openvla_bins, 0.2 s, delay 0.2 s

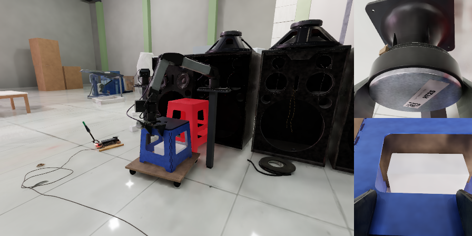R -135 98 1136, -1 99 16, -84 -10 53, 87. L -284 116 1868, 1 97 25, 99 4 -16, 80. Camera 684, 0 -97 -24

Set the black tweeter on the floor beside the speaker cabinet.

128 128 128 128 128 128 255 128 135 130 127 128 128 152
